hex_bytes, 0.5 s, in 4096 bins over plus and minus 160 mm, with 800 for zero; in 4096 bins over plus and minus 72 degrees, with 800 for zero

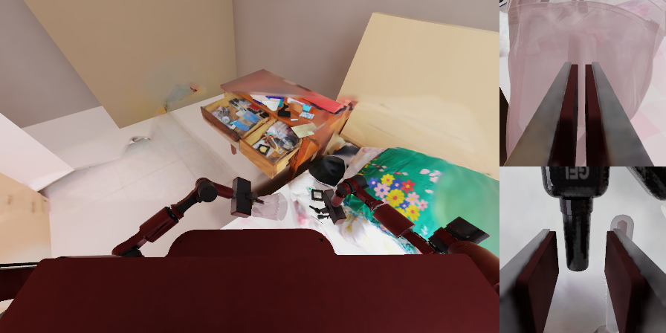R 437 914 391, 13 99 2, -12 -1 99, 24. L 47 719 366, 79 61 5, 0 8 -100, 3. Base. Camera 938, 0 78 63, 100 0 0

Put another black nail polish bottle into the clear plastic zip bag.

8198168127FF80B801FFF800800800800800800FFF8008007FA
